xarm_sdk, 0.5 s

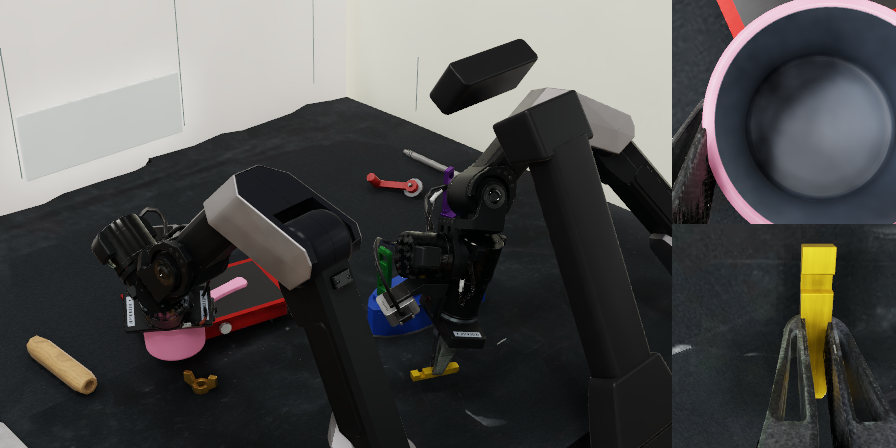R 195 52 34, 12 21 -97, 89 -45 1, 11. L 448 291 88, 56 -41 -72, -58 -81 2, 84. Camera -491 881 843, 64 -60 -49, -68 -73 0
right.set_servo_cartesian([194.5, 51.6, 34.2, 179.3, -13.7, 63.1])
right.set_gripper_position(102)
left.set_servo_cartesian([448.2, 290.9, 87.9, 178.8, -44.2, -34.6])
left.set_gripper_position(762)

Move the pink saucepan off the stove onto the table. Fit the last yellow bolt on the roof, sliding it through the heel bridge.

right.set_servo_cartesian([210.7, -11.5, 71.1, 180.0, -16.3, 74.4])
right.set_gripper_position(0)
left.set_servo_cartesian([383.4, 340.1, 87.0, 179.3, -45.4, -32.4])
left.set_gripper_position(609)
